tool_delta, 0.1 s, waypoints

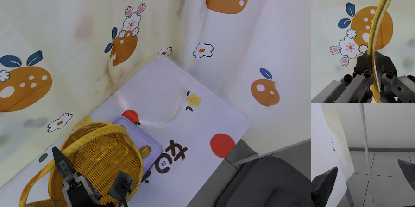R 517 551 504, -85 28 45, 48 1 88, 88. L -181 366 65, -63 2 77, -9 99 -10, 10. Camera 753, -1 91 41, 100 1 0

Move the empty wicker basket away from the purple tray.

L469507501500503500490
